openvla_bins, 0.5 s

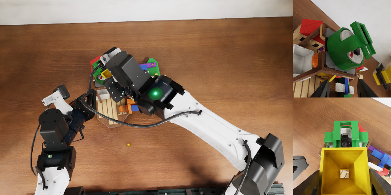R -94 -61 723, -45 -24 86, 77 -59 24, 50. L -178 -10 773, 32 -72 62, 65 -31 -69, 31. Camera 914, 0 -37 -93

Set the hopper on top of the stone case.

122 118 133 128 128 128 25 128 128 128 128 128 128 85
